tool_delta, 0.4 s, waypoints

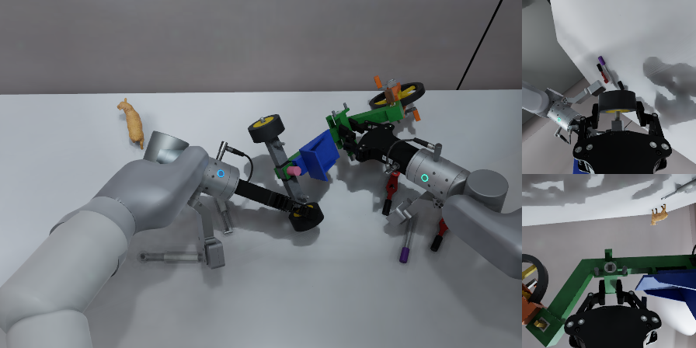R 154 910 533, -70 29 65, -71 -22 -67, 16. L 67 956 400, 85 52 -11, -41 77 49, 55. Camera 1052, 0 90 44, 100 0 0

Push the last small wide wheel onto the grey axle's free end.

R501500500500501500484 L491499491500499501489
